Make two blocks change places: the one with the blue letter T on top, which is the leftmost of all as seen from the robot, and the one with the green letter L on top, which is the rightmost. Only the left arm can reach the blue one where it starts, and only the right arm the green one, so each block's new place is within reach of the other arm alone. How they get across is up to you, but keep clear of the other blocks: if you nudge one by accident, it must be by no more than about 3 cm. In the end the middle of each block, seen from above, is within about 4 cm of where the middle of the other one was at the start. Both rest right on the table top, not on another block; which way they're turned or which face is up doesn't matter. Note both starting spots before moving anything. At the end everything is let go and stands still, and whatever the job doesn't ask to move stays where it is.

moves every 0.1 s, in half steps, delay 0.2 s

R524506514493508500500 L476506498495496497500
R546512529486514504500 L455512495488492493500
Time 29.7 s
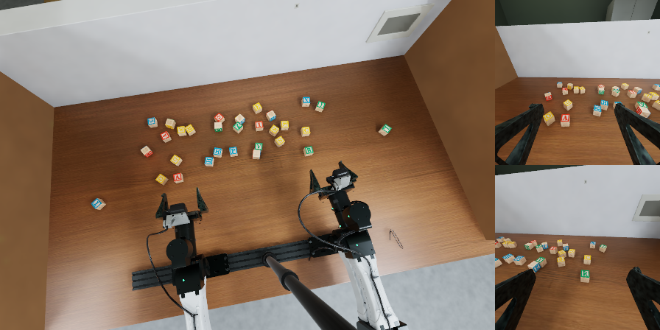C573 R568697305474510596596500526100 L450693286481503598598498519101

R562518540479520504500 L435518492483490490500
R561512542475518507500 L440508493482496487500
R551496539482514508500 L451490497487500490500
R554486543486514508500 L453476501490502494500
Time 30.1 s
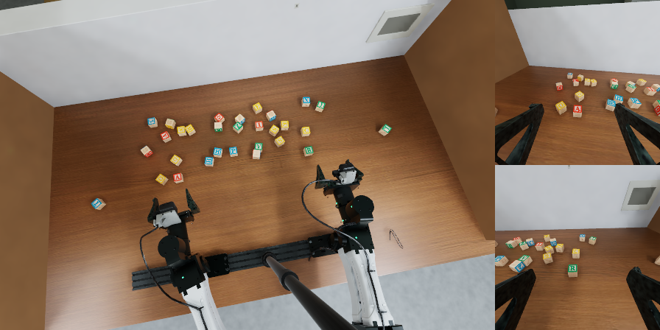C573 R578704310487523596599503512100 L437702283468518593594494533101

R557486545486516508500 L446474501490502497500
R557488545486516508500 L443476499489500498500
R561488547487518506500 L437478501488498500500
R564486549485520505500 L432476502487496502500
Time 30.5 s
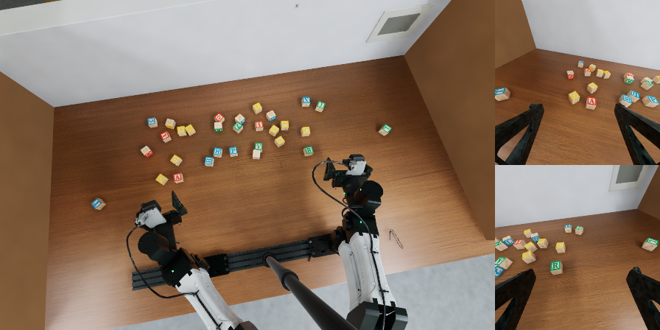C573 R589706316497536593600507500100 L426706281465532588591489540101

R564486549488520505500 L429476503487496502500
R568488551486522504491 L423478502487494502491
R575494550484526504491 L418482499486492501491
R574494548485526503500 L420486498484492500495
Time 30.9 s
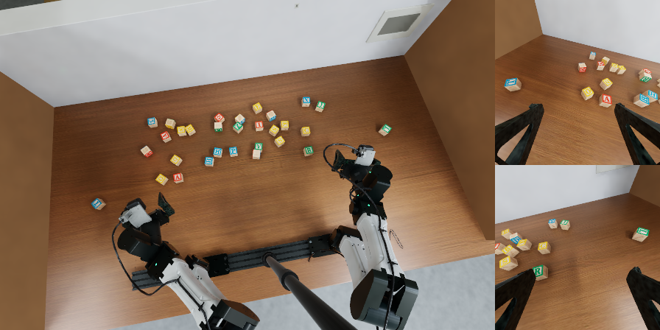C573 R597709323504548588599510490096 L415709280463544582588488546097

R579496548485528503495 L419488497483490502495
R583500548483530502495 L411492497480488502495
R581500547484530500500 L411494495480486502500
R583504548484530500495 L406500492478484501494
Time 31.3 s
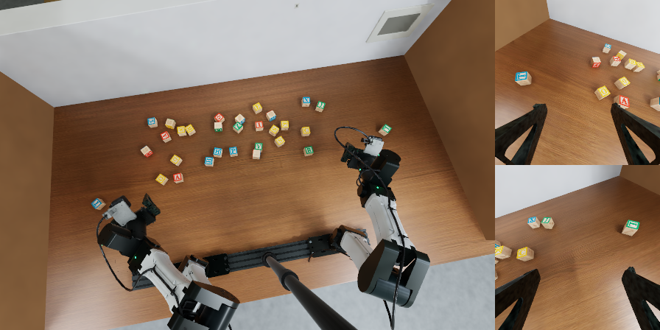C573 R608712329512560579597511477088 L404713279463557573584487553089

R586508547483532502495 L402502490478482501494
R582508545484530500500 L407504490478482501500
R583510544484532500495 L406506487478482501495
R585514545482532499495 L403510488477482500495
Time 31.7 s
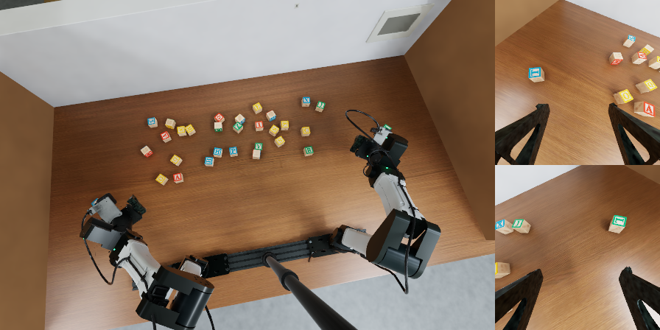C573 R618716336520570568593509463084 L392718277461568562579489560084

R583514544482532499500 L406510487477482500500
R580516542484530500500 L410512487478484501500
R575514539487528499500 L417510487480484502500
R569514533489526498500 L424508488483486502500
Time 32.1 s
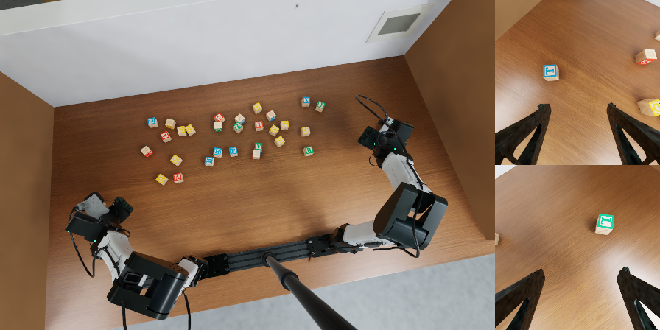C573 R628721342527579555587505451079 L380724276461577550574493567080

R560512528490524497500 L434504490486488504500
R548504521493518496500 L445496491490490506500
R545502519498514496500 L453492494494494506500
R541502517500512496500 L457492494497494505500
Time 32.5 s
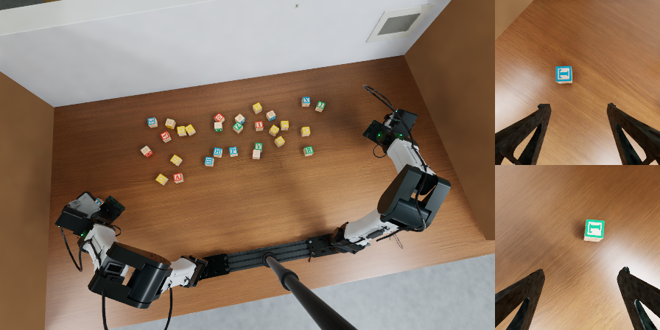C573 R634725346530583546582501443079 L373728274461582541570497572080

R539504516499510497500 L459492495499496506500
R536504514499508497500 L463492497499498506500
R535502516502508497500 L462490499499498506500
R533502515502508497500 L462488499500498507500
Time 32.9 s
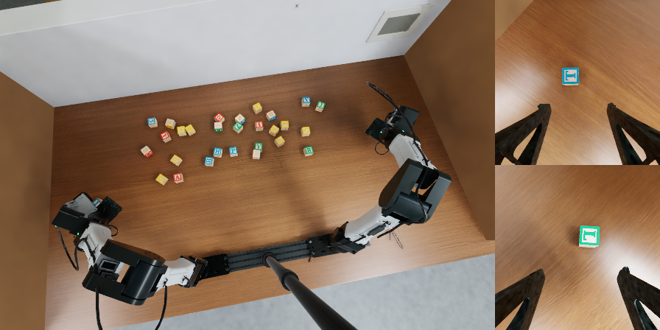C573 R638726348532584544581500441079 L370730273461583539569498573080

R533504515499508497500 L462488499500498507500
R529498514502506497500 L466488499500498507500
R526496511502506497500 L469484501500498507500
R522496506502506497500 L471482502499498509500
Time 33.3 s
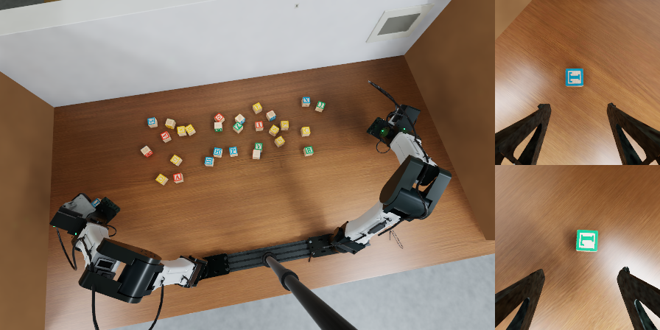C573 R640728349532584543580500440079 L368731273461584538568498573080

R521494508502506497500 L471480502499498509500
R521494508502506497500 L471482502500500507500
R521494508502506497500 L473482503502500508500
R518496506 L481486501501500505500
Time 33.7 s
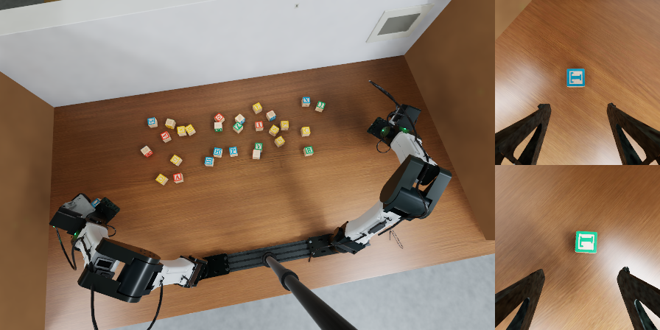C573 R640727350532584543580500440079 L367730273460584538568499573080

R511500502 L489494498
R506500501 L493494500
L496498500
hold
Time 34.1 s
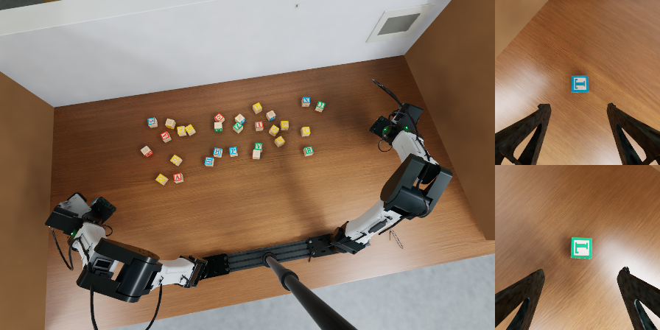C573 R642727350534584543579499438079 L365729273459582538568500573080

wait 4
R507510508 L492510509
R512522516500502500500 L483520518
R515534518 L480532523
R513536514499504502500 L486534524
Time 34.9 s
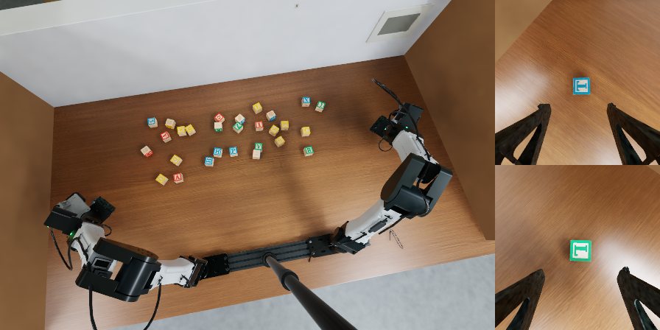C573 R644728352535583543578499438079 L363730274458582539568500573080

R512530511 L490530522
R510520510 L492522521
R508514509 L493518519
R506508506 L498510515
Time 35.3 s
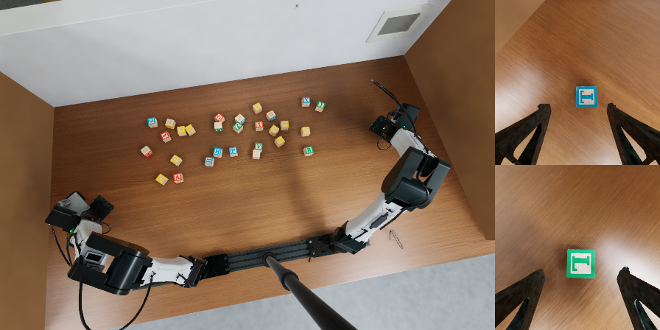C573 R646734354535584542577500437079 L359735276458582538568501573080

R504510505 L499510513
R504512505 L501512514
R506514506 L498516515
R506516506 L500518516
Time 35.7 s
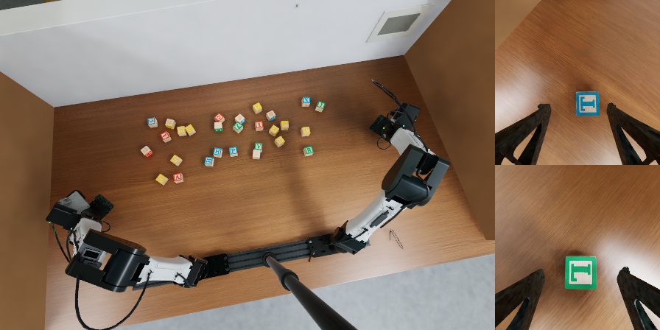C573 R647735355535583542577500436079 L358737277458582539568501573080

R504512505 L501514514
R501506503 L502508513
L504502509
L506502510
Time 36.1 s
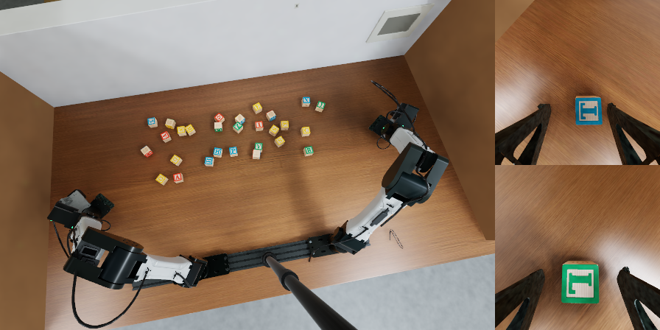C573 R648737356535584542577500436079 L357739278458582538568501573080

L506502510
L506502510
L506502506
L503502502
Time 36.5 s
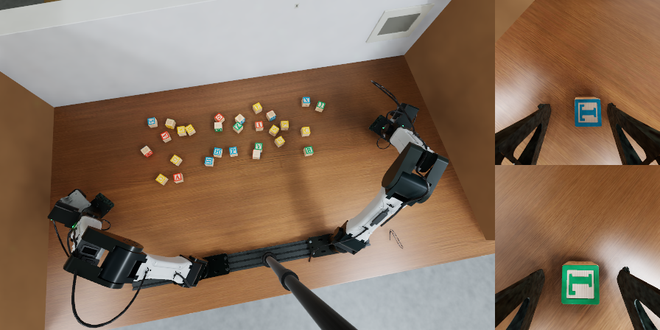C573 R648737356535584542577500436079 L358739279458582539568500573080

hold
hold
R500500500500500500460 L502502501500502500460
R500500500500500500460 L502502501500502500460
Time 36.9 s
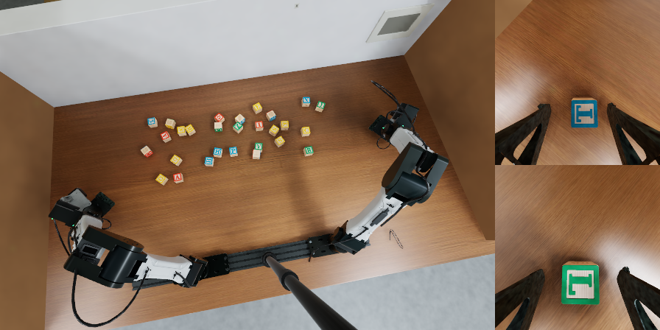C573 R648737356535584542577500436079 L358739279458582539568500573080

R500500500500500500460 L503502499500502500460
R500500500500500500460 L503502499498502499460
R500500500500500500471 L501502498498502499471
R500500500500500500471 L501502498497502501472
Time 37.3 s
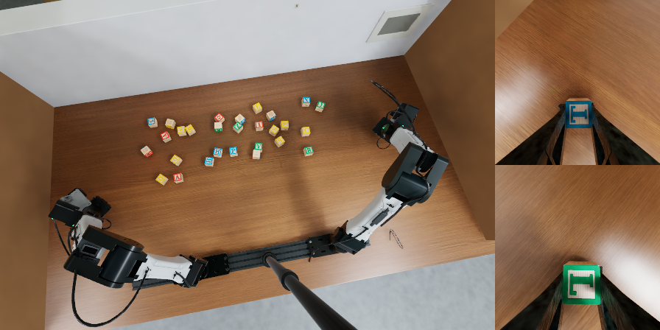C573 R648737356535584542577500436029 L358739279458582539568500573029

R498500499500500500471 L501502498498502499472
R493474496500498500490 L507480500498504499490
R488450493500494500490 L512458500500506500490
R463424481500478500490 L532432505499520502490
R440398472504464498490 L547408511501532505490
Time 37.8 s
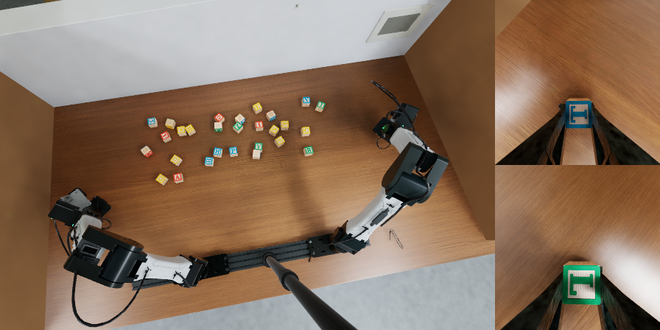C573 R647737355535585541577499436029 L359739279460584538569500573029

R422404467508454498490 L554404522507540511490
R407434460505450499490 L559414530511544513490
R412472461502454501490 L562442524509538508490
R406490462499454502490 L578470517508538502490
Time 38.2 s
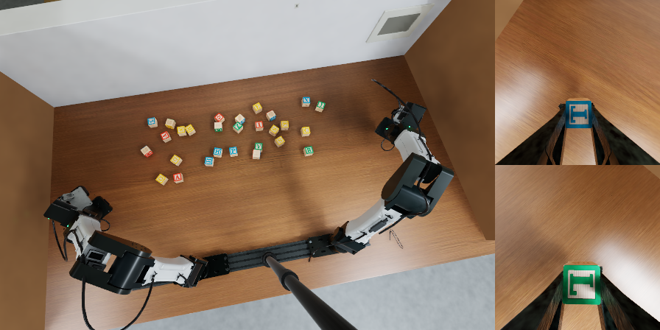C573 R641724350530583547585498448029 L366728280465584542578501562029

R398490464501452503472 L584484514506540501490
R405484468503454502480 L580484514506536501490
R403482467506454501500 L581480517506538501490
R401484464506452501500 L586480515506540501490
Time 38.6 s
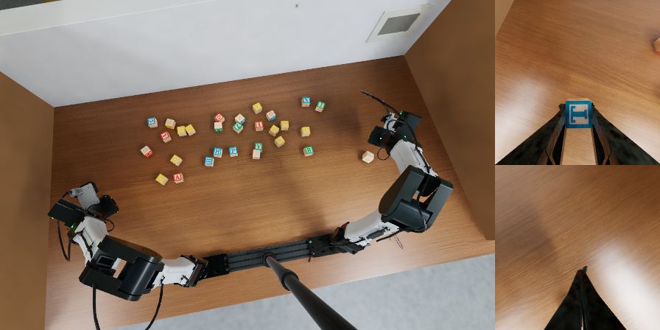C573 R630725343520585549594498465000 L376727282473584548588501548029

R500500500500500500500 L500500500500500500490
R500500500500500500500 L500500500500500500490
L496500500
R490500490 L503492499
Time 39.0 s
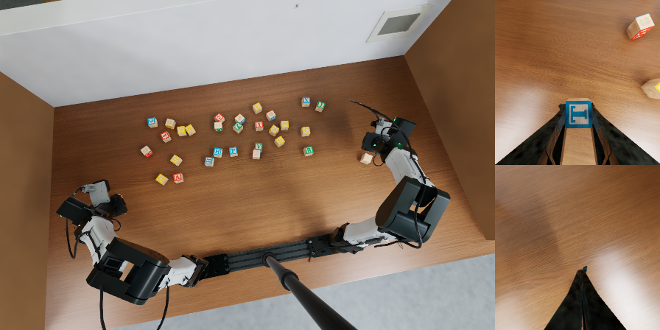C573 R625724342515584552597498475000 L382728283479585549592501539029

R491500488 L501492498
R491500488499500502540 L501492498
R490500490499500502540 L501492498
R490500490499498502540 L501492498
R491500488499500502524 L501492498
